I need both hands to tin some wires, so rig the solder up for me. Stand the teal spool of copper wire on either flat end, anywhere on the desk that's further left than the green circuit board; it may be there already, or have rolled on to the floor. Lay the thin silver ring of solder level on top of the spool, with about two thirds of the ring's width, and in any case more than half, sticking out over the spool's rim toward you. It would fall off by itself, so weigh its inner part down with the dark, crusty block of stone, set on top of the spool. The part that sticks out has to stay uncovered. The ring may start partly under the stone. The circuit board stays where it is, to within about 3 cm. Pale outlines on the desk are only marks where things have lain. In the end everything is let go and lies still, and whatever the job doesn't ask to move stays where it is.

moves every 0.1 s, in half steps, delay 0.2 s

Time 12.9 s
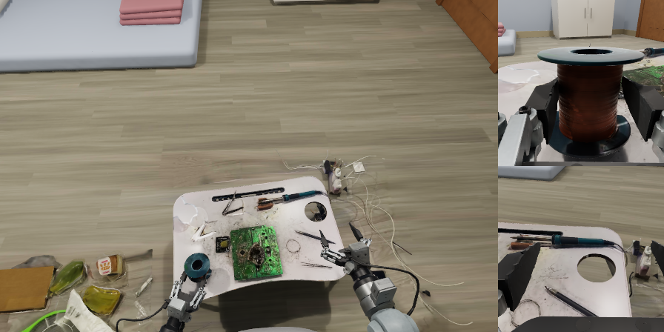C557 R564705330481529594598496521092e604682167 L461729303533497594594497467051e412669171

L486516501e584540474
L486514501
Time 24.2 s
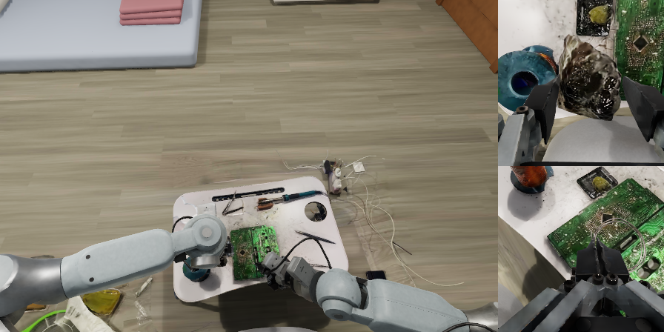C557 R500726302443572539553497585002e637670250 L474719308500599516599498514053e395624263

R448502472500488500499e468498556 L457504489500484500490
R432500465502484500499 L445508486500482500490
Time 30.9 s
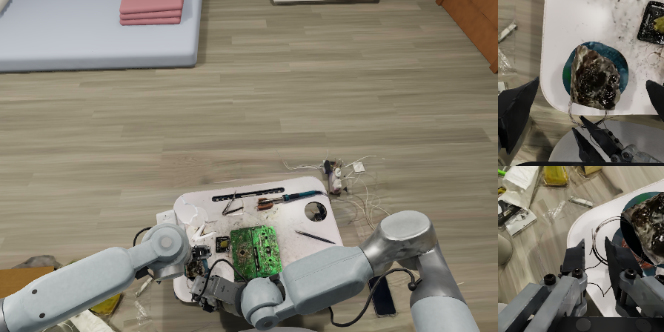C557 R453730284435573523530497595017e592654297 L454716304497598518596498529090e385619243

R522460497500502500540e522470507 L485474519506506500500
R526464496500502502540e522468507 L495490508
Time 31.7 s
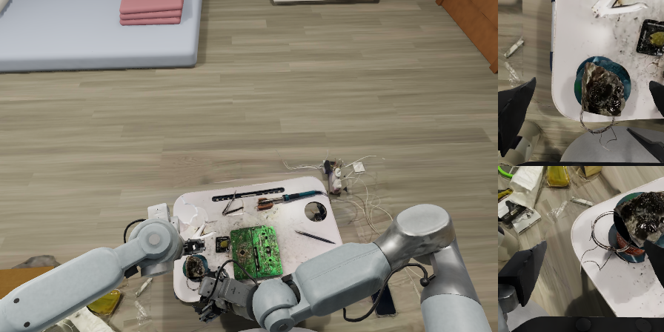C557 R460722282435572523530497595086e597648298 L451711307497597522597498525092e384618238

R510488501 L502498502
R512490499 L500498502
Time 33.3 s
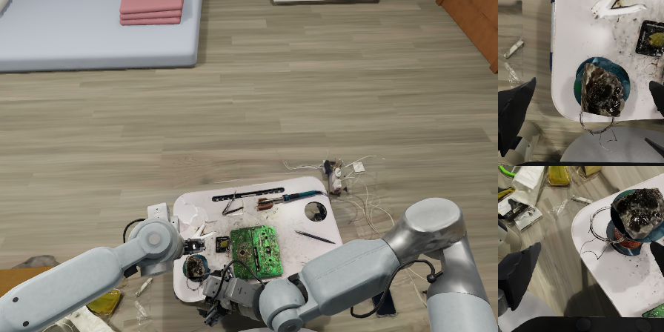C557 R463719281435573522530497595091e600642299 L451710307497597522597497525092e384617239

hold
hold
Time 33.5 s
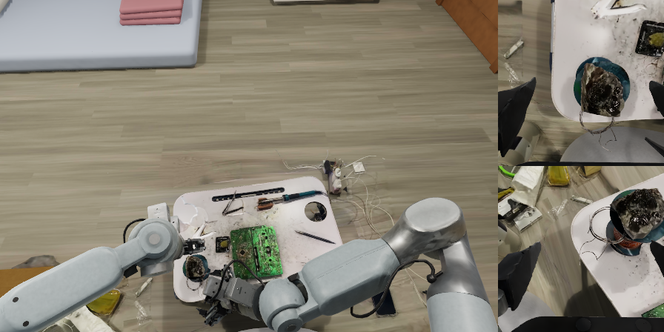C557 R463719282435573522530497595091e600642299 L451710307497597522597497525092e384617239

hold
hold
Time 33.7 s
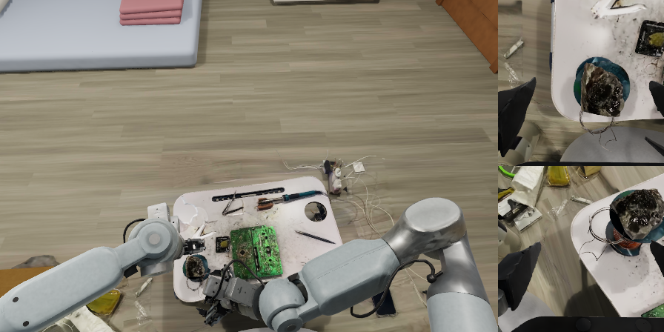C557 R463719282435572522530497595091e600642299 L451710307497597522597497525092e384617239

done
